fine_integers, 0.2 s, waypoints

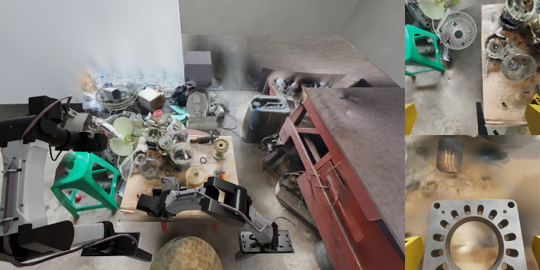R 215 89 19, 74 0 -68, 0 -100 0, 91. L 270 351 312, 48 -1 -88, -2 -100 0, 94. Camera -113 -47 829, 63 -2 -78, -1 -100 1
21534,8890,1873,28760,50,12602,9090,26956,35125,31171,30351,-307,7783,9400

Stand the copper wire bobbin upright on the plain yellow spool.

19736,9556,5225,29010,-207,12778,9216,26959,35124,31179,30350,-310,7789,9400
